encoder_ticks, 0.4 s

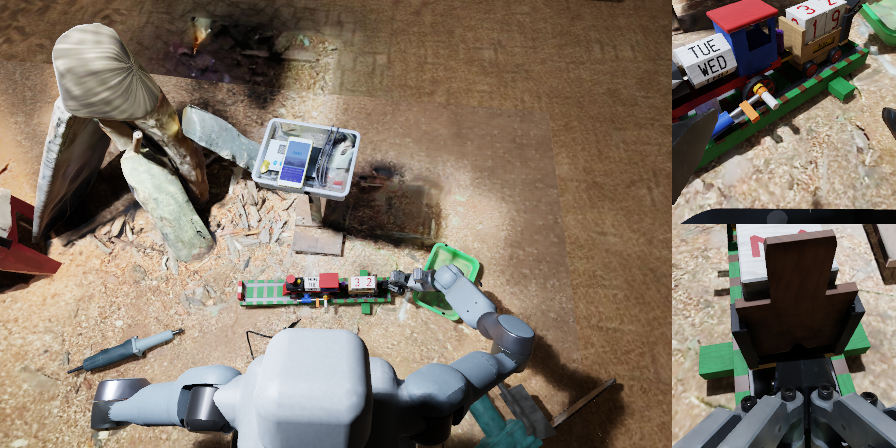R joints -24 41 -52 61 32 22 -46, 407 -181 100, 7 76 -65, 100 -9 0, 0. L joints 72 -32 47 -114 -21 -15 -39, 220 59 202, 73 -51 -45, -58 -82 0, 100. Camera 25 -30 1568, 40 1 -92, 3 -100 0
1775,2512,1461,2743,2418,2293,1522,0,2869,1682,2580,753,1805,1883,1604,100

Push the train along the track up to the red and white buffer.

1774,2520,1459,2755,2414,2278,1531,0,2869,1682,2580,753,1805,1883,1604,101
